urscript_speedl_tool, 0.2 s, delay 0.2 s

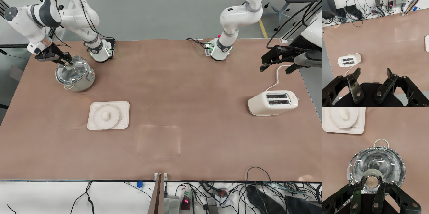R -680 735 593, 4 100 -2, -99 4 -17, 46. L 419 419 293, 1 100 -3, -99 1 13, 84. Camera 935, -2 94 34, 100 2 0

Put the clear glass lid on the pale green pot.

speedl(in_tool([0.002, -0.001, 0.001, 0.00, 0.00, 0.00]), a=5) # right
rq_move(238) # right
speedl(in_tool([0.000, 0.000, 0.000, 0.00, 0.00, 0.00]), a=5) # left
rq_move(1) # left
